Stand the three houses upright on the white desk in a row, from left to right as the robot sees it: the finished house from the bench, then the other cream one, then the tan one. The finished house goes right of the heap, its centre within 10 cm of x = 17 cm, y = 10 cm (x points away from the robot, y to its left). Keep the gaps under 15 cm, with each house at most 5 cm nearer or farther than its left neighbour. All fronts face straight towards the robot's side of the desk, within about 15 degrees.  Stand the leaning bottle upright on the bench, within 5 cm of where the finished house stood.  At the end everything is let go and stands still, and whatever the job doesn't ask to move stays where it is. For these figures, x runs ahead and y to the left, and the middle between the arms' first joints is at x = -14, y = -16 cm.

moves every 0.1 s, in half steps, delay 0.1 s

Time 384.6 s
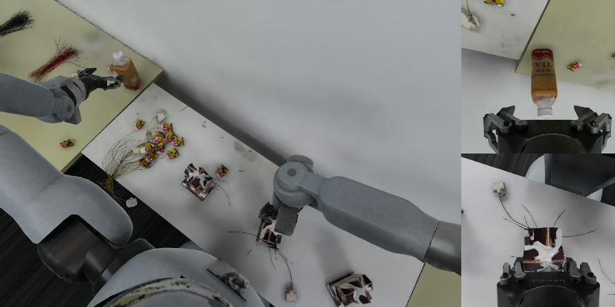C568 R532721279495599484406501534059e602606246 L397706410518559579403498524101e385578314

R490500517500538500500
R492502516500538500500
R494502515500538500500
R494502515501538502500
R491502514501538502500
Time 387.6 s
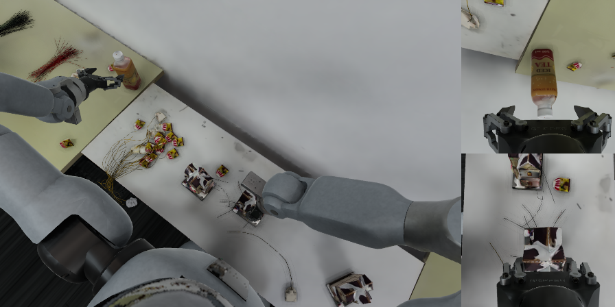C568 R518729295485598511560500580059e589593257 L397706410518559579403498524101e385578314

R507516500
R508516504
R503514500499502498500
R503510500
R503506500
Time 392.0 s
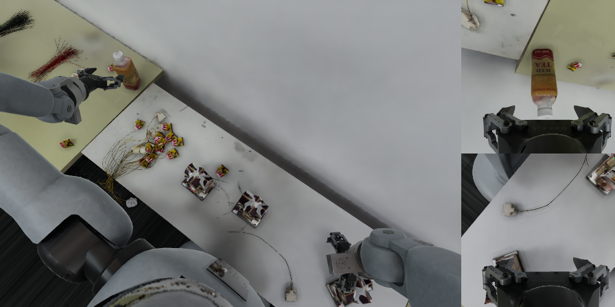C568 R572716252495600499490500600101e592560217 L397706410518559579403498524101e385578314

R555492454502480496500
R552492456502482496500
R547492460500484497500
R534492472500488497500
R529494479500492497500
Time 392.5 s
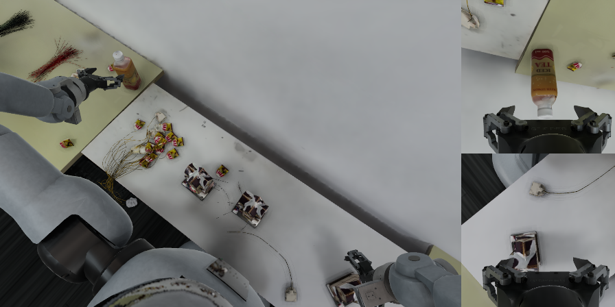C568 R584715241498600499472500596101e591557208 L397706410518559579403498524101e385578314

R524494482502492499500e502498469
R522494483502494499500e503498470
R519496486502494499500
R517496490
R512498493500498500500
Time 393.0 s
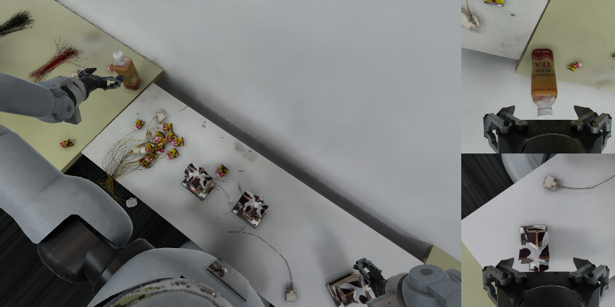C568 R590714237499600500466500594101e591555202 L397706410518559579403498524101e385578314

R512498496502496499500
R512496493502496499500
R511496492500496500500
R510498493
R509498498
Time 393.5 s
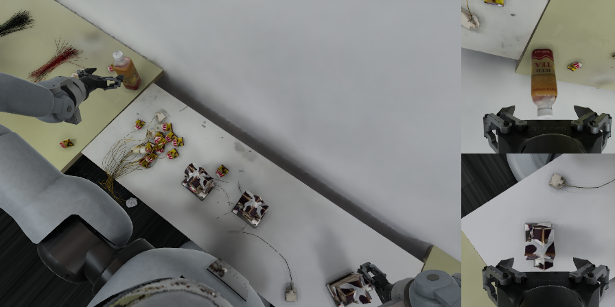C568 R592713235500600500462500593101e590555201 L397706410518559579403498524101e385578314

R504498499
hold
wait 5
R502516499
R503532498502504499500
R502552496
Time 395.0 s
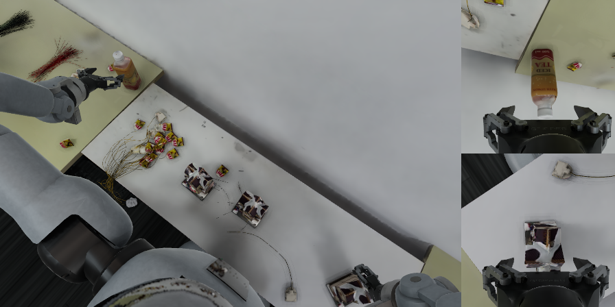C568 R594729234501600501464499593101e601567207 L397706410518559579403498524101e385578314

R500518500498500501460
R500506500498500501460
R501502502499500498460
R498502501499500498460
R497500500500500500460e504504495
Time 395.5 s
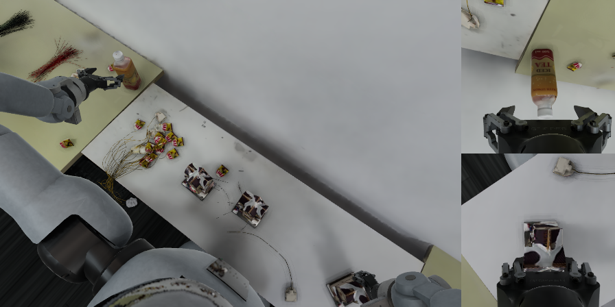C568 R594732234501600500464500593060e603571209 L397706410518559579403498524101e385578314

R497500500500500500460e502504493
R497500500500500500460
R497500500500500500460
R500480500
R500460500
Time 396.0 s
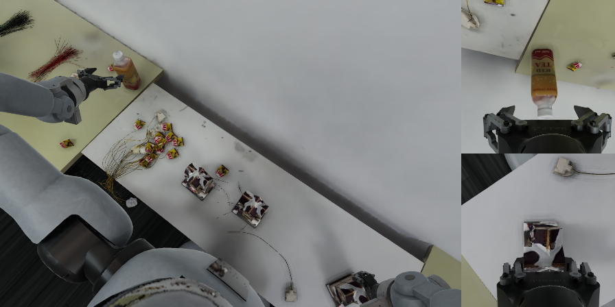C568 R593732234500600500464500593059e602570208 L397706410518559579403498524101e385578314

R504450502
R504450502
R504468502
R506488501
R503498498
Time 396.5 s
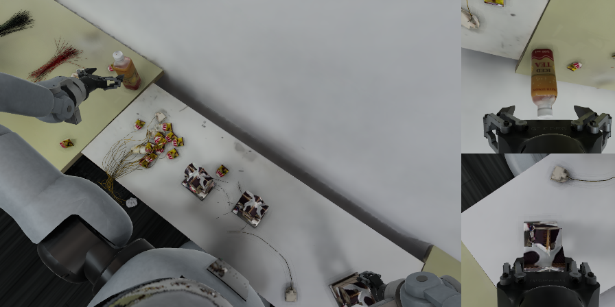C568 R593723234500600500464500593059e598563204 L397706410518559579403498524101e385578314

hold
hold
R504498502
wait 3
R493500510500508500504
R484500519500516500500
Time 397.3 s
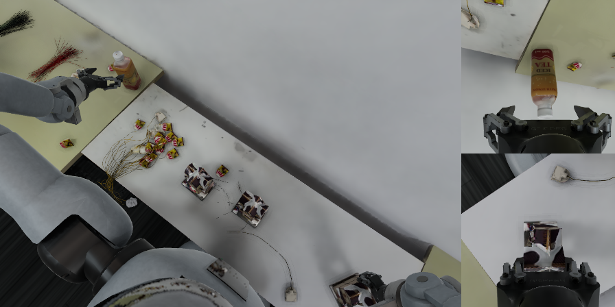C568 R593722234501600500465500594059e598563204 L397706410518559579403498524101e385578314

R468502534501524502500
R454502542500532503500
R447502547500534503500
R449502548500534500500
R449504548500534500500
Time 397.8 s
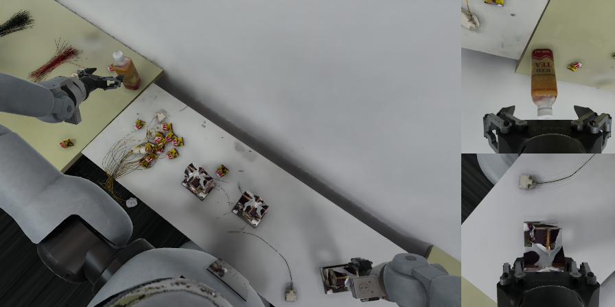C568 R585722244501600500493500600059e600566208 L397706410518559579403498524101e385578314

R447504547501532502500
R449502548500534503500
R451502551501534502500
R453502555503534500500
R450504550501534502500
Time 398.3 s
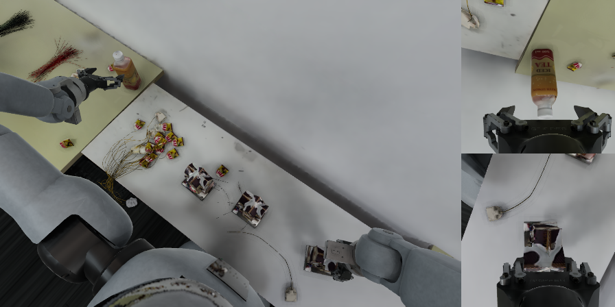C568 R573723255501600500527500596059e602572215 L397706410518559579403498524101e385578314

R453506550501534502500e492516556
R459506545501530502500e483506560
R479504528500518500500
R488518517500514500500
R493526510500516500500e485506541
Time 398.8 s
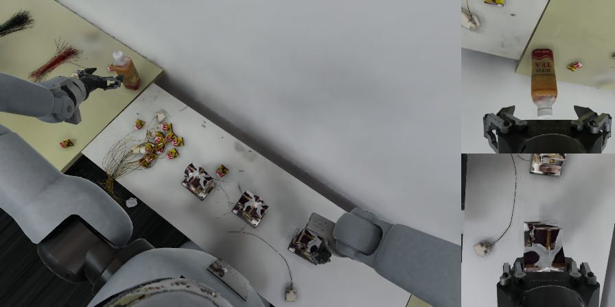C568 R564724265500600500551500586059e602577225 L397706410518559579403498524101e385578314

R492526506500514500500e476496548
R500522503499510498500
R500516503500508500500
R498514501e475488533
R498514501e464480542
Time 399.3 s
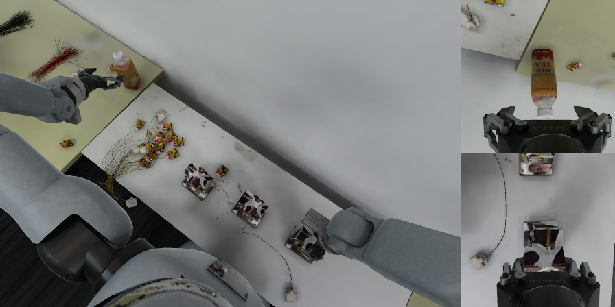C568 R562729266499600500560500580059e599578233 L397706410518559579403498524101e385578314

R507514500
R506514501499504498500
R500512500
R500508500e488496517
Re487492512
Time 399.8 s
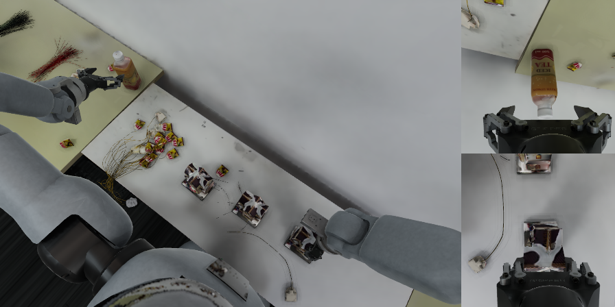C568 R563732266500600500561500579059e595577238 L397706410518559579403498524101e385578314

hold
hold
hold
R501500502502500499540
R501500502502500499540
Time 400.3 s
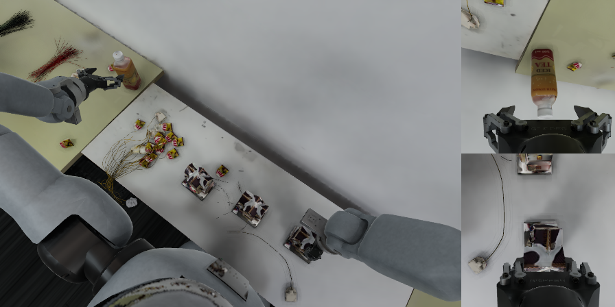C568 R563732266500600500561500579063e594576240 L397706410518559579403498524101e385578314

R499500498500500500534
R498500497498500501516
R499500498500500500505
hold
hold
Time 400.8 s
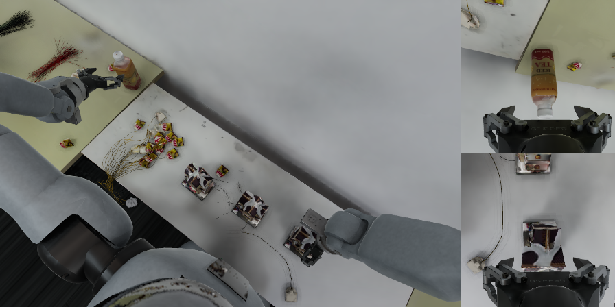C568 R563732266500600500561500579101e594576240 L397706410518559579403498524101e385578314

hold
R499482498
R499462498
R500442503
R499430506
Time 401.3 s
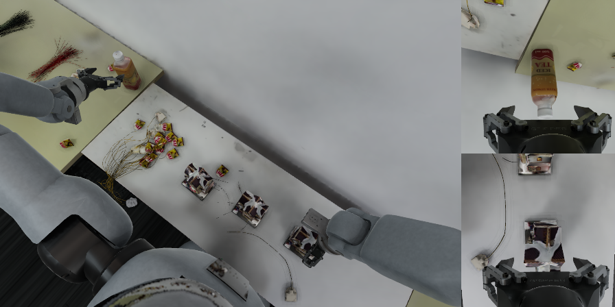C568 R563727265501600499561500579101e592572237 L397706410518559579403498524101e385578314

R499424506e463428457
R501422504e455428456
R504436502
R502448503
R501472502
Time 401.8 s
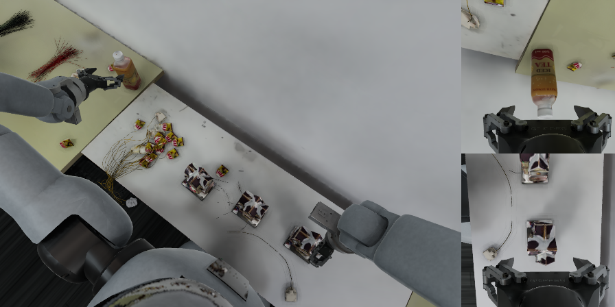C568 R563710266500600500561500579101e585557227 L397706410518559579403498524101e385578314

R501490504
Re492496503
Re492496503
hold
hold
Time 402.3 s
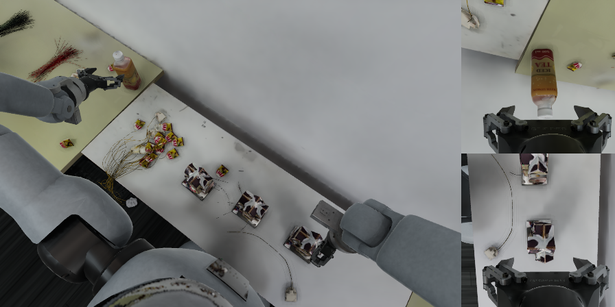C568 R563708266501600500561500579101e583555225 L397706410518559579403498524101e385578314

hold
hold
hold
hold
hold
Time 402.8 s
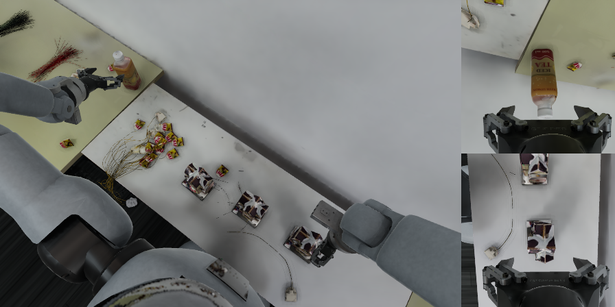C568 R563708266501600500561500579101e583555225 L397706410518559579403498524101e385578314

hold
hold
hold
hold
hold
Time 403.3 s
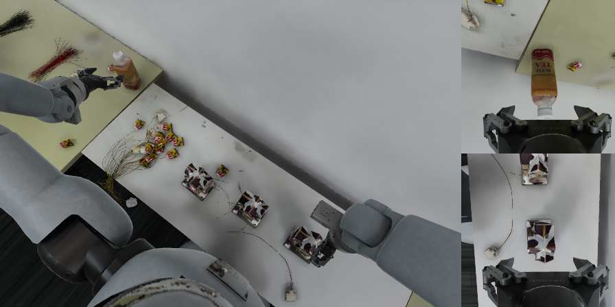C568 R563708266501600500561500579101e583555225 L397706410518559579403498524101e385578314

hold
hold
hold
hold
hold
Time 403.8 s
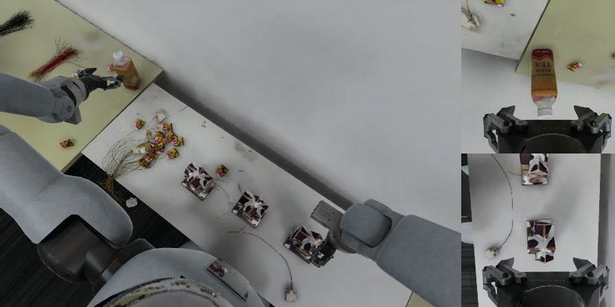C568 R563708266501600500561500579101e583555225 L397706410518559579403498524101e385578314

done
